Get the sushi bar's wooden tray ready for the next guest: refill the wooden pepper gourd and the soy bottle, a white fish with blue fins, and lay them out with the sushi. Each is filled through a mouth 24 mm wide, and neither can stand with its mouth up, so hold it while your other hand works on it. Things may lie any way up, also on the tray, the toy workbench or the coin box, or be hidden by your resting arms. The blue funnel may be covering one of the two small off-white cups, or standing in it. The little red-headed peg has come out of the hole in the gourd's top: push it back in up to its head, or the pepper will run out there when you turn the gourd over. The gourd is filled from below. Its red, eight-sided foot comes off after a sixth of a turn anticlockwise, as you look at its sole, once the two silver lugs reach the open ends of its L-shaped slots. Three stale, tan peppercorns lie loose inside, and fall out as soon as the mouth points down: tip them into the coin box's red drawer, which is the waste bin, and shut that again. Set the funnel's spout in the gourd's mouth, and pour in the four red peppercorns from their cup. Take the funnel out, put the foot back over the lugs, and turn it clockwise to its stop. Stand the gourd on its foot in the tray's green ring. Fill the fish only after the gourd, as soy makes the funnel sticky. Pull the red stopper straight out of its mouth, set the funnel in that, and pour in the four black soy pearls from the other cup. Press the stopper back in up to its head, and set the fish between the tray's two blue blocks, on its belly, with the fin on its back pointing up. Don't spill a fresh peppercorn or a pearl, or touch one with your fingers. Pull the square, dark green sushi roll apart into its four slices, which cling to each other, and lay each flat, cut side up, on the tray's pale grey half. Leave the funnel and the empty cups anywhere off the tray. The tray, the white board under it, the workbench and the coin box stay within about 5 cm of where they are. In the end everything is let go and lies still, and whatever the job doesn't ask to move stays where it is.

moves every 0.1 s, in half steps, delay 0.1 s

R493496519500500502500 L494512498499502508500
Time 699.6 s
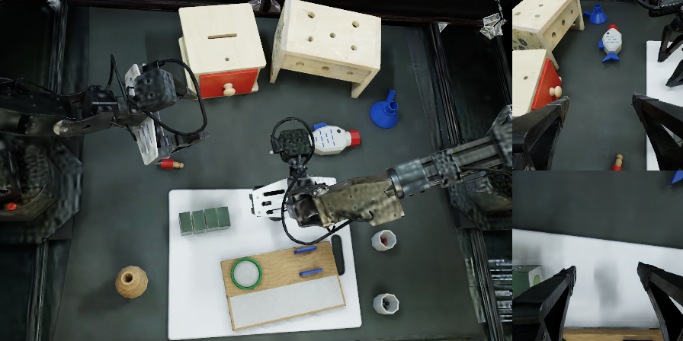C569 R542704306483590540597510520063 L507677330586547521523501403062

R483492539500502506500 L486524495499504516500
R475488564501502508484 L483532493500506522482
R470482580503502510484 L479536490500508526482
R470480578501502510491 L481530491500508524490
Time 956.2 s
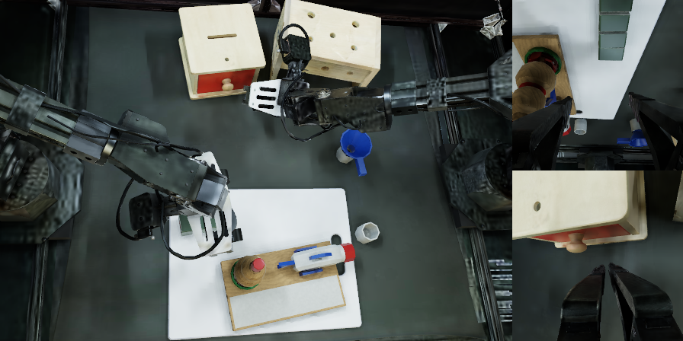C569 R529705358453571553588544519004 L517690298532594512474497596056

L465556509505502490500
L473546506504502494500
L477542506504502496500
L479538506
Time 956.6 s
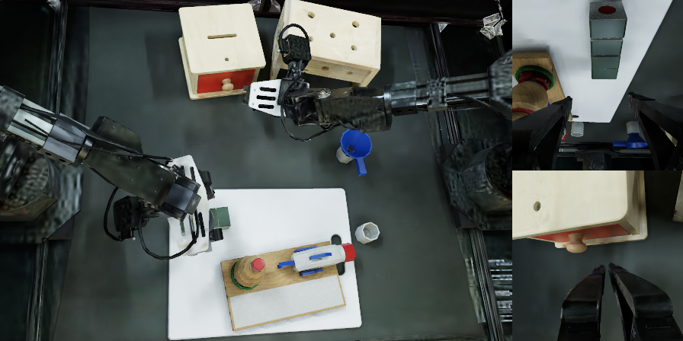C569 R529705358453571553588544519004 L512696299539591513474497596056

L481536507502502500500
L484532505502502500500
L486532505502500500500
L484532505502500500500
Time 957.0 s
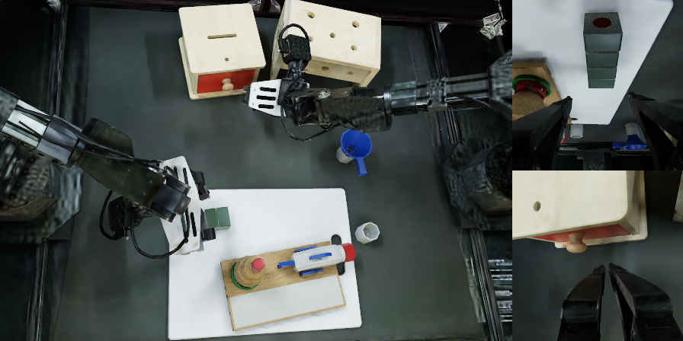C569 R529705358453571553588544519004 L510699300542590514474497597056

L483532507502500500500
L486530505
L488522503
L490520501
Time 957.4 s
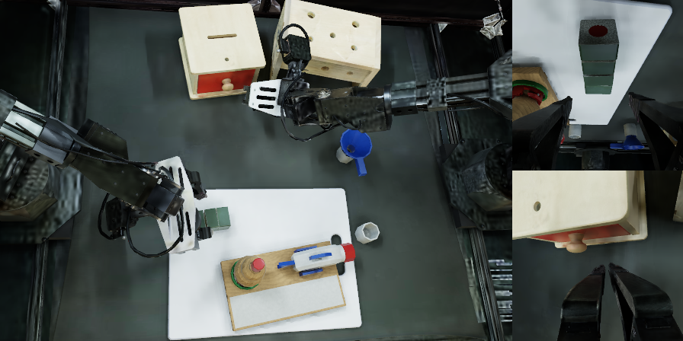C569 R529705358453571553588544519004 L509701301544589514474498597056

L490520501
L490518499
L490520501
L490520499
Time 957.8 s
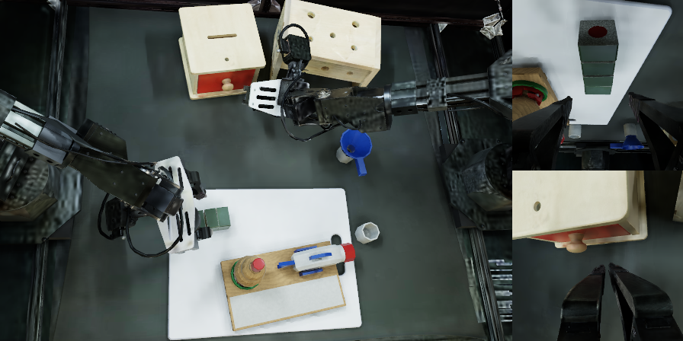C569 R529705358453571553588544519004 L509702301544588514474498597056

L492518499
L494512500
L498508500
L498504500
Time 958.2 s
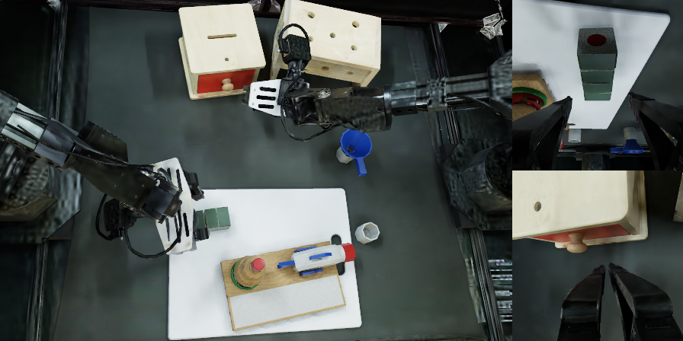C569 R529704358453571553588544519004 L508703301543589514474497597056

hold
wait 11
R507486485496500504500 L510510499
R514470471493502508500 L516522501
R523454456489502511540 L524534502498500500500
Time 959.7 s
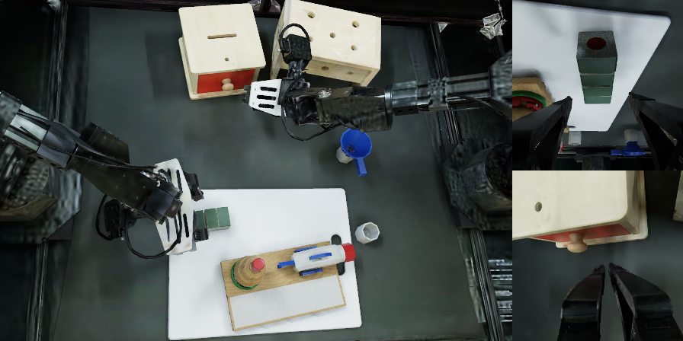C569 R530703357452571552587546518004 L508705301542589514475496597056

R526444444485502515540 L526538502
R527450440485502515540 L528536506
R529454440483502513521 L524528506
R527456434483500513508 L522520506
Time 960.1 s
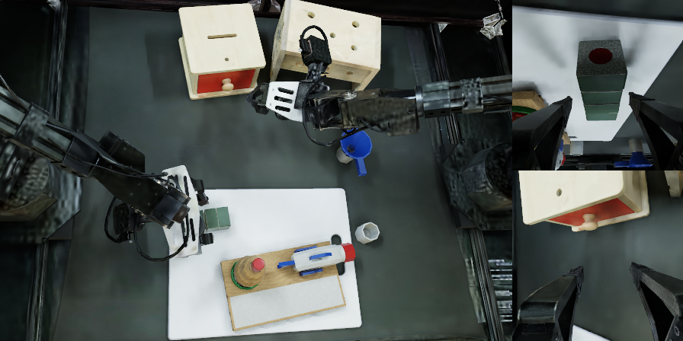C569 R533693348447570548583555512052 L511712301542590513476497597056

R525456438483500513500 L520514504
R525462434481500513500 L516510505
R523464430479500512500 L514506505
R523470430479498512500 L514502505
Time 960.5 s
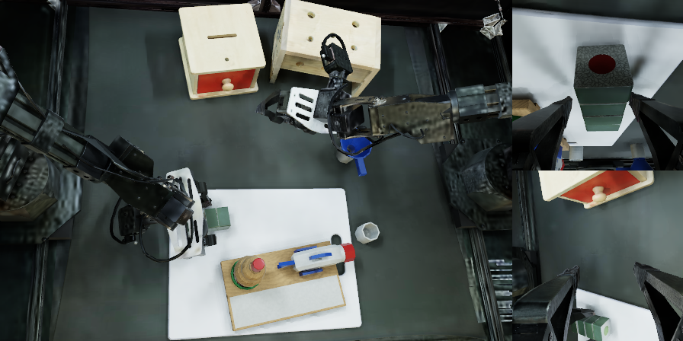C569 R536684337441570540577563505056 L513715301542590513476497597056

R526472428477498510500 L512502505
R526476424475498508500 L512498505
R526480428475498508500 L510496505
R517496437477498506500 L510496505
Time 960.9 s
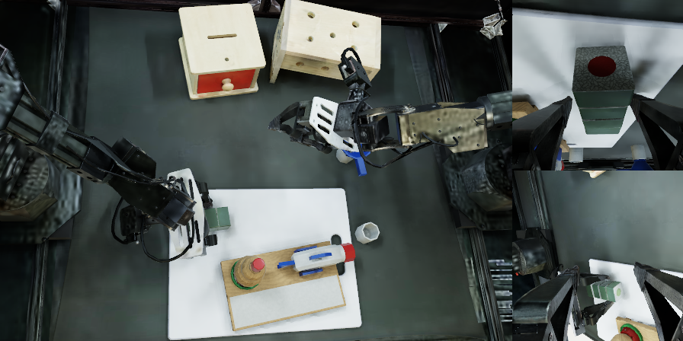C569 R539677325435570530572569496056 L513716301542590513476497597056

R508508446480498504500 L508496505
R498520468488498501500 L506496504
R493528485 L504498502
R494528498 L504498500500500498469
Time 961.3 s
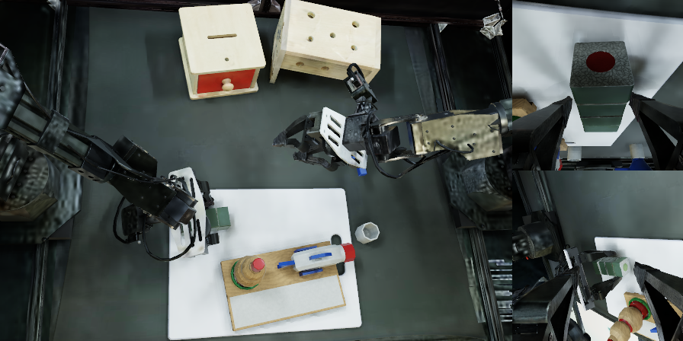C569 R540675317432569523569572488056 L514716301542590514475497597056

R498528500 L500500500500502500469
R500524500 L500500500500502500482
R502522502 L498500500500500500490
R502522502 L500500500500500500490
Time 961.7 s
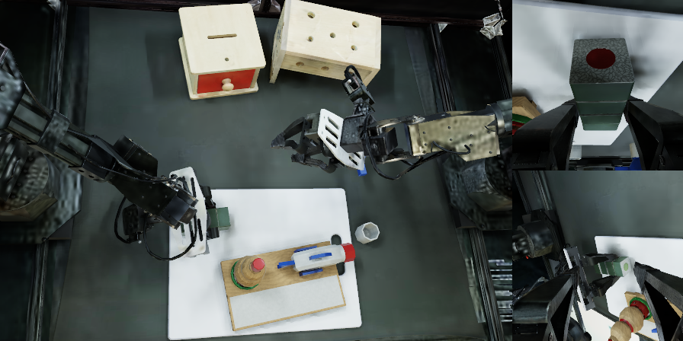C569 R539676316431569522569572488056 L514716301543589513475497597036

R500520500 L500500498500502500490
R502518502
R502514502
R502508500
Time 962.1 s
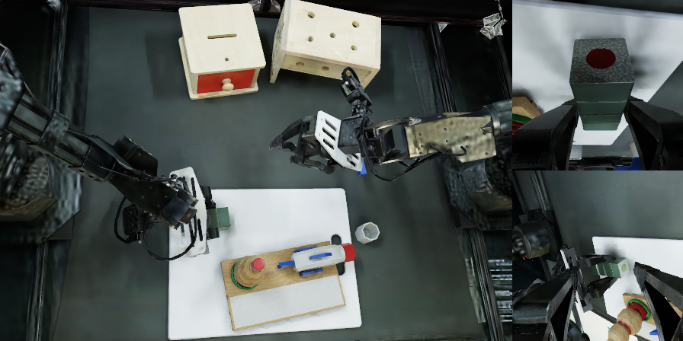C569 R539678316432570522570571489056 L514715301543589513476497597036

R502504500
hold
hold
L500472500
L498444502
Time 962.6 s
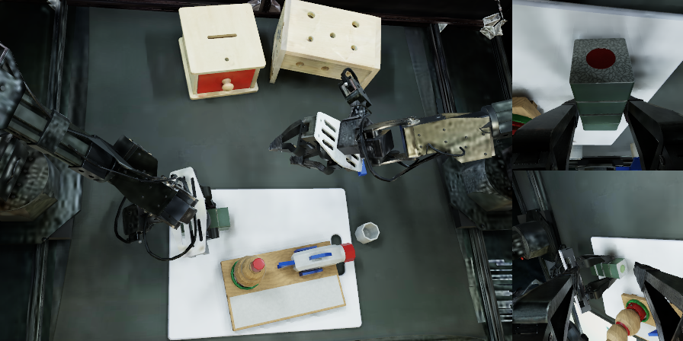C569 R539678316432570522570571489056 L514715301542590513476497597036

L506444506499502492490
L513462511497504484490
L518472523498510474490
L520474534499516466490
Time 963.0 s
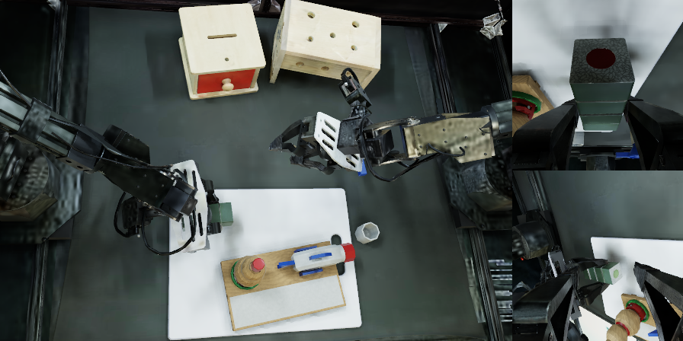C569 R539678316433570522570570489056 L516708302547587511479499598036

L521472540501518462490
L523472542501518460490
L523470538501518460490
L523470540501518460490
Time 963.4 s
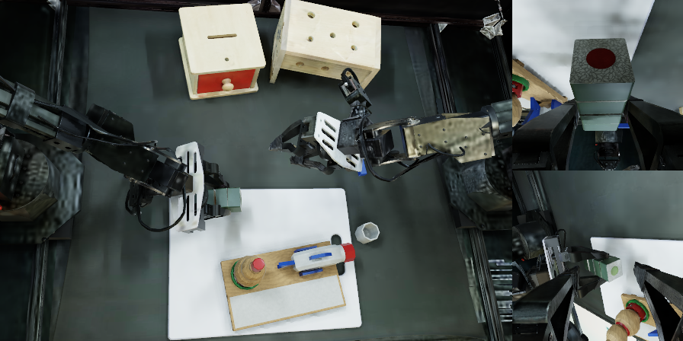C569 R539678316433571522570570489056 L521704309566575505490502599036

L523468540503518460490
L521470542505518460490
L521474540505516460490
L521476538503514464490
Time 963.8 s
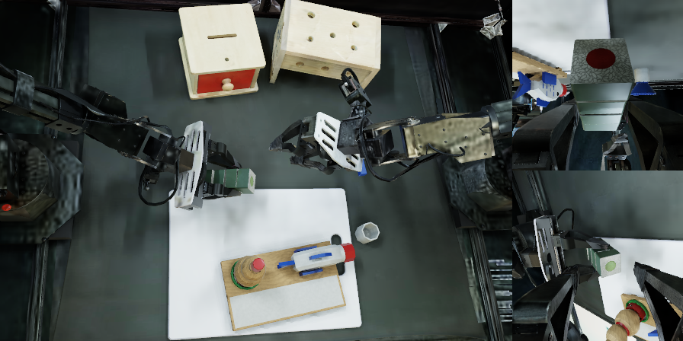C569 R539678316433571522570570489056 L527697316583556498502500600036

L512486525502510476490
L509488519502508480490
L509488517502508480490
L509488517499508482490
